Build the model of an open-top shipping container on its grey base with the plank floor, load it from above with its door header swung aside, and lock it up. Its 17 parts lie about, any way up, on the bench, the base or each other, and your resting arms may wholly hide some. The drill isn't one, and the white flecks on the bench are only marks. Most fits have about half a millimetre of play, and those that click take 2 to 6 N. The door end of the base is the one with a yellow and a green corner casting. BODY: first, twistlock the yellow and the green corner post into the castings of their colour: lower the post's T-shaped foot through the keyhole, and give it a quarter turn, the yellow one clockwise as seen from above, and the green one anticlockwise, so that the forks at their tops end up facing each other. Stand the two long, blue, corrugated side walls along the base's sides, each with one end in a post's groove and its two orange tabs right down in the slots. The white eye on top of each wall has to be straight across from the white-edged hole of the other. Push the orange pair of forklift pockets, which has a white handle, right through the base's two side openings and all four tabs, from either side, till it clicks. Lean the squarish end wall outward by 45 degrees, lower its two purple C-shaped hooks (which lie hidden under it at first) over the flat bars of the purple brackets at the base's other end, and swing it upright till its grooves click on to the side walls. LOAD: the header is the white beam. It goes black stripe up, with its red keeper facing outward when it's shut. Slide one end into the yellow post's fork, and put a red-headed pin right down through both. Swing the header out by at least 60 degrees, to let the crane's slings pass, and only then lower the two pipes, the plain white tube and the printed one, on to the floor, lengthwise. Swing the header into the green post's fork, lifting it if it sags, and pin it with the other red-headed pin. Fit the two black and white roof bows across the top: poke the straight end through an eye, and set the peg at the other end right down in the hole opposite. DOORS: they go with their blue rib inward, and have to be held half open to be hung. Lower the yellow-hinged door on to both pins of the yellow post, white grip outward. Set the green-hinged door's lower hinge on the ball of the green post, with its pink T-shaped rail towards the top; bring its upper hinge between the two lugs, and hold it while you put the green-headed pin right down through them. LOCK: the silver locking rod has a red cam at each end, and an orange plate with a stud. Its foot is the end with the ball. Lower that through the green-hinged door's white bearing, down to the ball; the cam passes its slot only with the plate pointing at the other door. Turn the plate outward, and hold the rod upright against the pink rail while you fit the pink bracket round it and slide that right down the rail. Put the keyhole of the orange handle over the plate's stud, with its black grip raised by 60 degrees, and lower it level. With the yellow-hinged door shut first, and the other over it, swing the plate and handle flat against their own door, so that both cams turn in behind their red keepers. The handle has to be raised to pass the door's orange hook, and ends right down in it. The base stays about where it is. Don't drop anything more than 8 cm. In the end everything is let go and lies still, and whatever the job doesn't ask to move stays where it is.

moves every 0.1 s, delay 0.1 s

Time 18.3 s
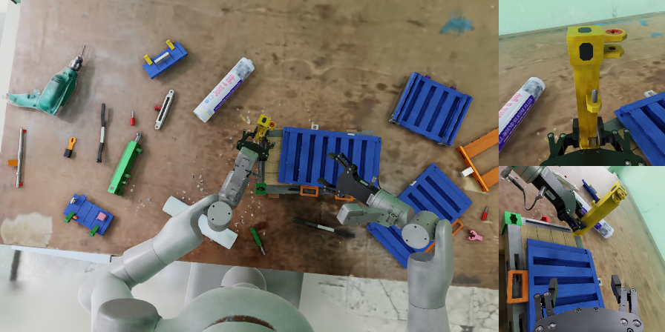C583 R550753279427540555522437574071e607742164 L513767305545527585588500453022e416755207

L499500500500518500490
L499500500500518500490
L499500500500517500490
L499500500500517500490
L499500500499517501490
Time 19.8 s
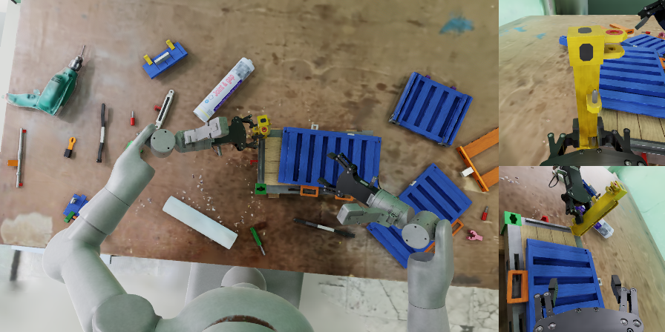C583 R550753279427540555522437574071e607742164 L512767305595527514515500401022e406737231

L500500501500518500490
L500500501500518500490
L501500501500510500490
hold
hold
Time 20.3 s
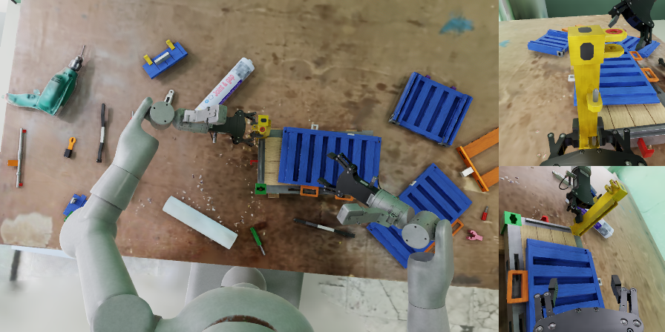C583 R550753279427540555522437574071e607742164 L512767305596527493493500400022e415734241

hold
L500499500
hold
L499499500500500500516
L499499500499500500516
L499499500499500500514
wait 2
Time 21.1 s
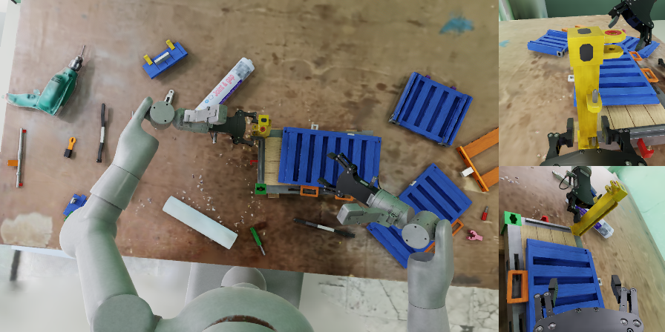C583 R550753279427540555522437574071e607742164 L512766305596527493493500400037e414734241

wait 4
L497499501
L494498501
L488496502
L483494502
L478493502e484488499
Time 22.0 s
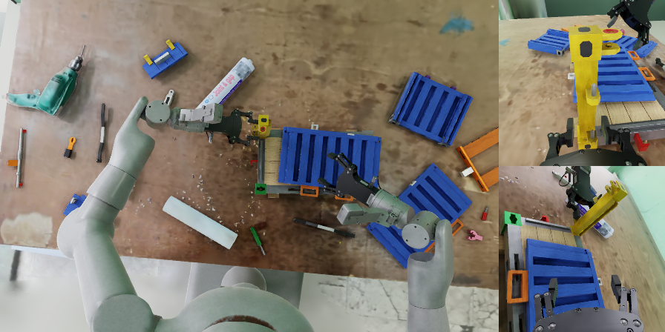C583 R550753279427540555522437574071e607742164 L508765306596527493493499400037e412733240

L475492502e483486499
L468496502498495499500
L465497502495490496500
L471502501494490497500
L473500495494490495500
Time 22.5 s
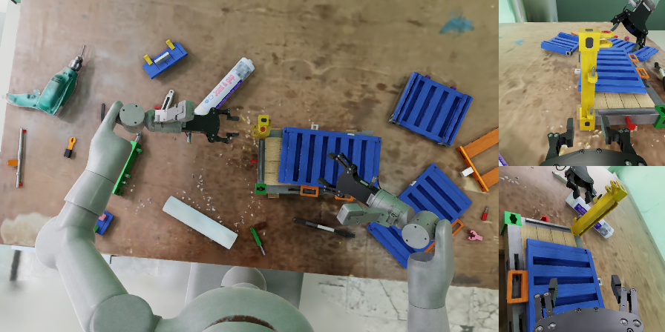C583 R550753279427540555522437574071e607742164 L493762307597523501503494400037e402729234

L470495491493489493500
L476500492495492496500e479492480
L480499489496492495500
L477496483495490493500
L470498478494488493500
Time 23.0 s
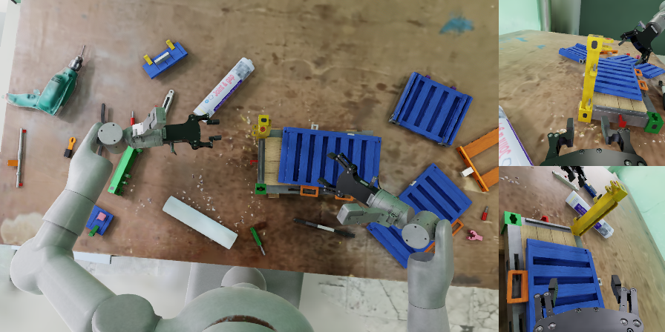C583 R550753279427540555522437574071e607742164 L481759302598511517519483403037e391725222

L471497477494488493500
L482500483496492496500
L481502483497492498500
L475499481497489496500
L474503480496490498500
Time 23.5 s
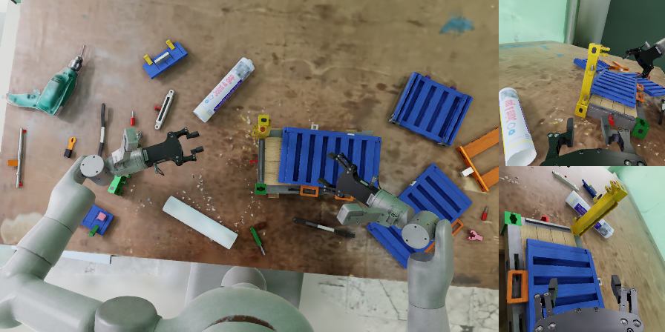C583 R550753279427540555522437574071e607742164 L468756294594503535535475410037e381715209

L475506480496491499500
L472505480496489499500
L471508478495489500500
L472509476495490502500
L471509477495489502500
